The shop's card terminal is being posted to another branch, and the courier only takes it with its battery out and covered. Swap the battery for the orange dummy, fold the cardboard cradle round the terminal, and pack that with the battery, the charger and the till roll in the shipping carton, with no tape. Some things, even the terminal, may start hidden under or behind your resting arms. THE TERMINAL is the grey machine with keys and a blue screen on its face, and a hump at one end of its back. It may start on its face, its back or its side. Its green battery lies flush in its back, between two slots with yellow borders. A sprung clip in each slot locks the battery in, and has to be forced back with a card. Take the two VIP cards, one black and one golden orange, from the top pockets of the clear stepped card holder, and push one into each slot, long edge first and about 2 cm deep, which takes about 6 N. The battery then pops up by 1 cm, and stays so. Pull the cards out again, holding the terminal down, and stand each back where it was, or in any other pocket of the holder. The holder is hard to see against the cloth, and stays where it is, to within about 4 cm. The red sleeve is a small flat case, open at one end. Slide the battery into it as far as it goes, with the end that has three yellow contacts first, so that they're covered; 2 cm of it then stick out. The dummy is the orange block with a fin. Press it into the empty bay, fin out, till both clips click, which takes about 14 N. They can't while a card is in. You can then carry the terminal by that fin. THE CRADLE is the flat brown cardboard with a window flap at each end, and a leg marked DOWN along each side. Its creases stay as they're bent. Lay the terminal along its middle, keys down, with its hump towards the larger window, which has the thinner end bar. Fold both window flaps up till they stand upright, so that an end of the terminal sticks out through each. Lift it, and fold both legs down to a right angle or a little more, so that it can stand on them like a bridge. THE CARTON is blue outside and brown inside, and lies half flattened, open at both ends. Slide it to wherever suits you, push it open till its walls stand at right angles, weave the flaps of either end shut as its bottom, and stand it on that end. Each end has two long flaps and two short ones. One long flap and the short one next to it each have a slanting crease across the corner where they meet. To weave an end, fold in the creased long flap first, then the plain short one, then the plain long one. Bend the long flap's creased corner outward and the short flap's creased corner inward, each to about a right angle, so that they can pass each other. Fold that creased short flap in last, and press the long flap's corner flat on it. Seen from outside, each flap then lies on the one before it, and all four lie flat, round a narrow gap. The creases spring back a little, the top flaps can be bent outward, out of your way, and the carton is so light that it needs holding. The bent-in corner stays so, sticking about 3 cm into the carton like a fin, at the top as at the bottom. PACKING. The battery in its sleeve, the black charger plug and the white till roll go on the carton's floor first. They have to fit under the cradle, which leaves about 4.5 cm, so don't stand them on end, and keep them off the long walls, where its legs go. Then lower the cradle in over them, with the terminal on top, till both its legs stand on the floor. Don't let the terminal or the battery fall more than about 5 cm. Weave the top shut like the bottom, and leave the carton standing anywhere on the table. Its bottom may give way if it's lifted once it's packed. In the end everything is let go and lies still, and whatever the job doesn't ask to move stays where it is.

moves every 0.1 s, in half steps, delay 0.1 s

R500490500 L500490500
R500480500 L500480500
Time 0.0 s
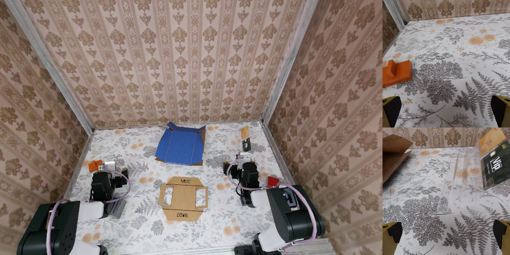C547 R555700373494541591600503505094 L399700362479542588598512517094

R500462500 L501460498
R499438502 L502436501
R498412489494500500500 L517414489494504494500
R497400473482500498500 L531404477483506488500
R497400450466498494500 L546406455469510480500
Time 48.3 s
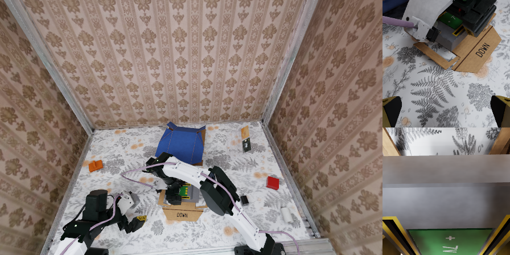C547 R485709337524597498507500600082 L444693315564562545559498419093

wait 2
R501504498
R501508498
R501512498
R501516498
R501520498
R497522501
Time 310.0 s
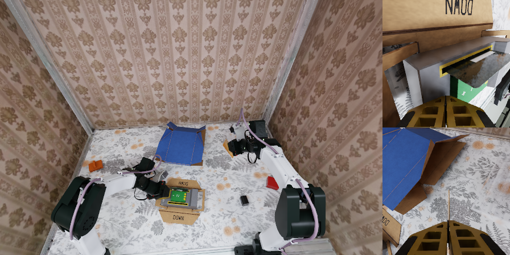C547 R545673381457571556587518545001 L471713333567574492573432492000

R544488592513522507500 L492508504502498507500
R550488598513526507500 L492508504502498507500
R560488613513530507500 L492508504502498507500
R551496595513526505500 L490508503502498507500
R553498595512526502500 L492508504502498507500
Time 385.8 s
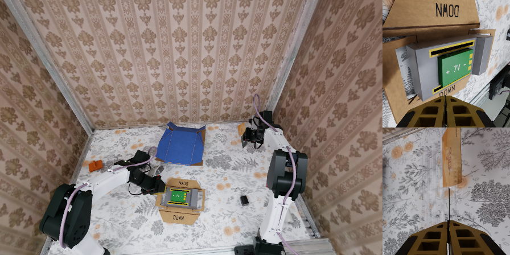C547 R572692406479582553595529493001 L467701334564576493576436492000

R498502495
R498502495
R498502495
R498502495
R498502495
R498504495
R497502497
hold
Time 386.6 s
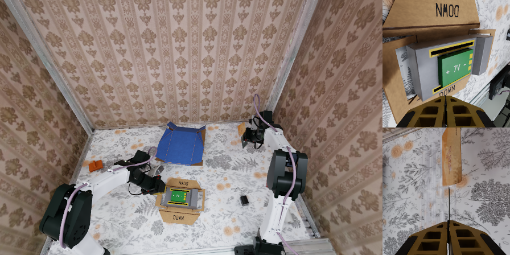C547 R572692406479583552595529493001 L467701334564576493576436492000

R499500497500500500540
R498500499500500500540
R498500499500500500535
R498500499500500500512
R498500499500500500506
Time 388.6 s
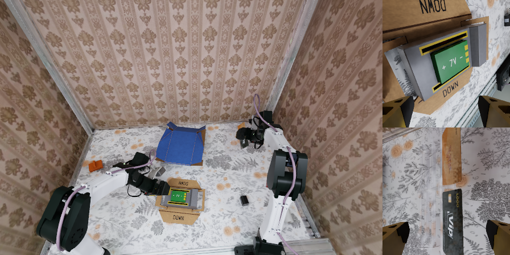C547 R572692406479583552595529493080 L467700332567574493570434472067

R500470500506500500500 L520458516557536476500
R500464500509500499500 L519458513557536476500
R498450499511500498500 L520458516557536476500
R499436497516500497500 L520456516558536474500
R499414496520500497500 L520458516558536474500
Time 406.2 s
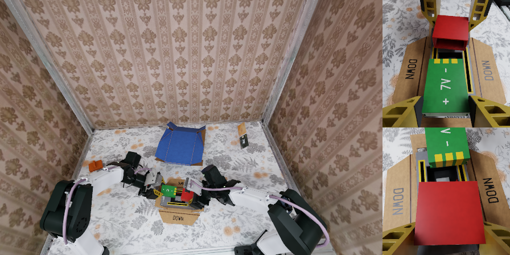C547 R497704331433573515522500598054 L465699337581558491491497400047

R483478507502496505490 L506480500504502495490
R483478507502496505490 L506480500504502495490
R483476507502496505490 L506480500
R483478505502498505490 L506482500
R483480505502498505490 L506482500
R486480504502498505490 L506482500
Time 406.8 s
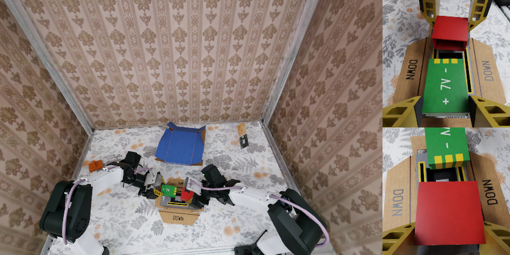C547 R496704331433573515521499598054 L465698337581558492491498400047

R486482504502498505490 L506482500
R486482504502498505490 L506482500
R486482504502498505490 L506484502
R486480504502498505490 L504488501
R486480504502498505490 L504492501
R486482504 L504492501
R487482506 L504492501
R487482506 L504492501
R487482506 L504492501
R487482506 L504492501
R487482506 L504492501
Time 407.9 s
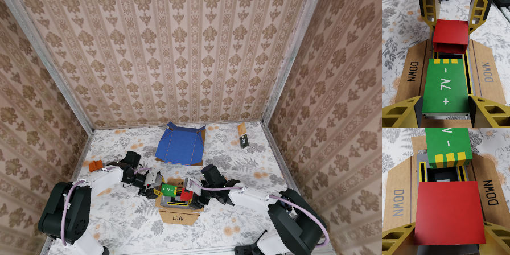C547 R496704331433573515521499598054 L466697337581558492491499400047

R488484504 L501494503
R491490501 L501494503
R496494499 L501496503
hold
hold
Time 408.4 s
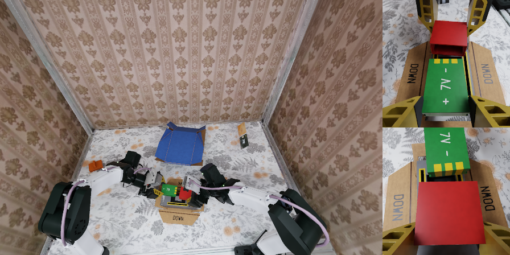C547 R495702332432571516520498598054 L466696337582556492490500400047

hold
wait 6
L503498499
L507498498
L512496496
L514494496
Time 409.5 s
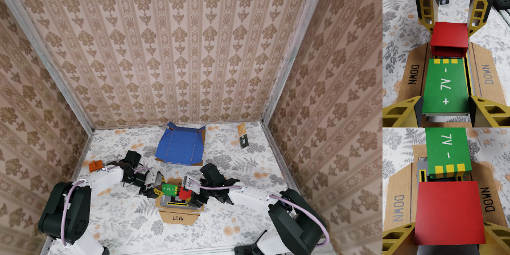C547 R495701332431571515520498598054 L466696337582556492490500401047

L513494500
L512496502
L508498503
L504500506
L502500507
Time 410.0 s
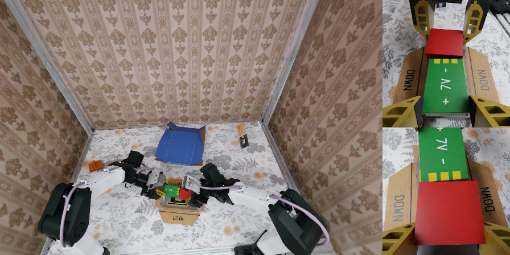C547 R495701332431571515520499598054 L469695335582556490489498401047

L499502508
L499502508
L500502506
L499502508
L499502508
L500502506
L500502506
L500502506
L500502506
L499502508
L498504506
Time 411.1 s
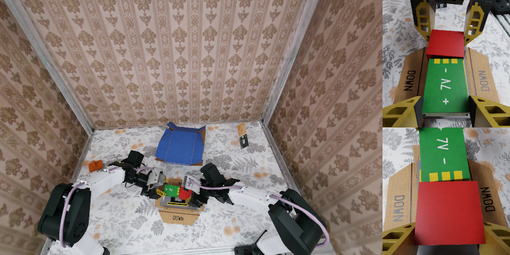C547 R495701332431571515520499598054 L469695335582556490490498401047

L499504504
L499504502
L497504501
L497504501
L497506501
L500504500
hold
L503504499
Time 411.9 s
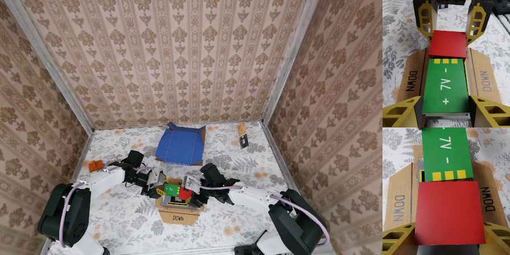C547 R495701332431571515520499598054 L469694336582556491490499401047

L503504499
L503504499
L505502498
L503502497
L503502499
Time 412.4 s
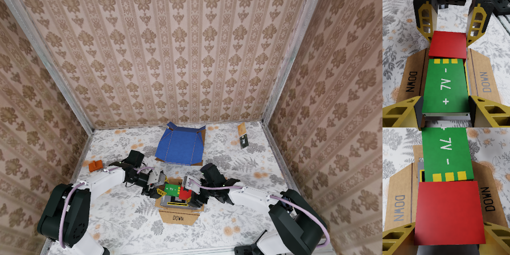C547 R495701332431571515520499598054 L470694336582556491490498400047

L503504499
L503504499
L503504499
L503504499
L503504499
L503502499
L501502496
L499504496
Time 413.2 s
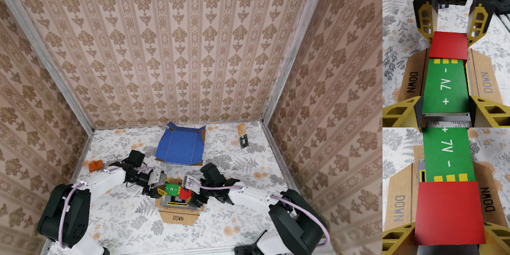C547 R495701332431571515520499598054 L470694336582557492490499400047

L497504497
L497504497
L498504495
L497504497
L497504497
L498504495
L497504497
L497504497
L497504497
L498502495
L498502493
L498500493
L499498491
L499498491
L500496489
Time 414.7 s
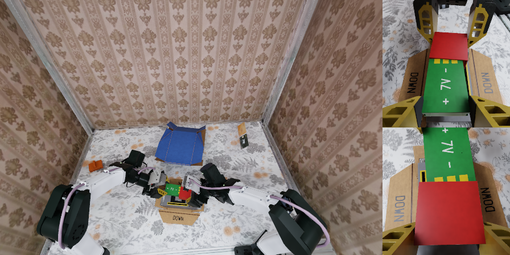C547 R494701332431571515520499598054 L471694336582557492490500400047

L500496489
L500496489
L500496489
L501496490
R502504501 L501498490
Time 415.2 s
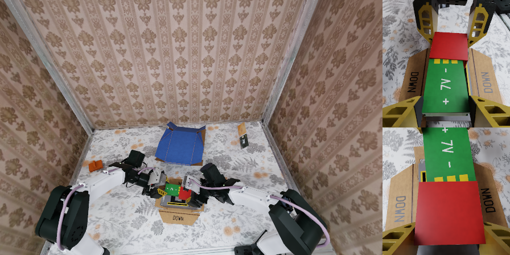C547 R494701331431571515520499598054 L470694336581558493491500400047

R502504501 L501498490
R502504501 L501498490
R502504501 L501498490
R502504501 L501498490
L501498492
L500498494
R502504501 L500496494
R502504501 L500496494
L499498496
R502504501 L501498496
R502504501 L501498496
R502504501 L501498496
R502504501 L501498496
R502504501 L501498496
R502504501 L501498496
R502504501 L501498496
R502504501 L503498497
R502504501 L505498498499502497490
R503504499 L508500496
L510500497498504495490
R503504499 L511500498498504495490
L511502498498504495490
L511500498498504495490
L511500498498504495490
L511500498498504495490
L511500498498504495490
L511502498498504495490
L511500498498504495490
L509500499498504495490
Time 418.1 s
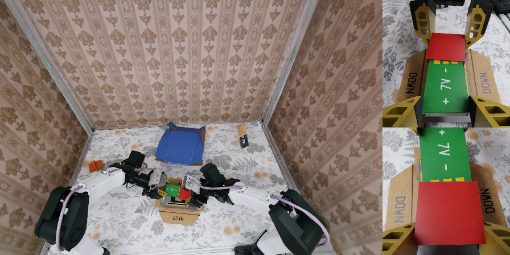C547 R494701332431570515520499598054 L471694335581558492490500400047

L509500499498502495490
L509500499498502495490
L507500498498502495490
L507500498498502495490
L507500498498502495490
L507500498498502495490
L507500498498502495490
L507498498498502495490
L504498499
L504496499
L503496499
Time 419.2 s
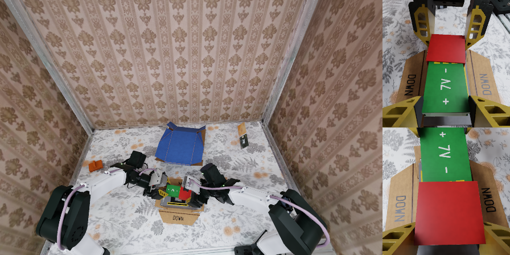C547 R494701331431571515520499598054 L472694335582557491489500401047

L503496499
L503496499
L503496499
L503496499
L503496499
L502496501
L502496501
L502498501498502495490
L502500501498502493490
L501500503499504491490
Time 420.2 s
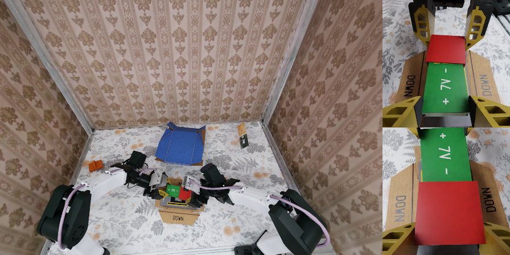C547 R494701331431571515520499598054 L472694335582556491489499401047

L501500503500504489490
R497496501 L501498504500506489490
R497496501 L499500504500506489490
R497496501 L499498504500506489490
R497496503 L498498506501506490490
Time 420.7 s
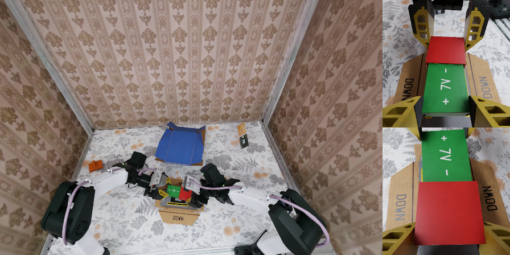C547 R495702331431571514520500598054 L473696335585551488487499401047

R497496503 L497498508501504492490
R497496503 L497498508501504492490
R497496503 L495498509503504492490
R497496503 L495500509503504492490
R497496503 L494500511502504494490
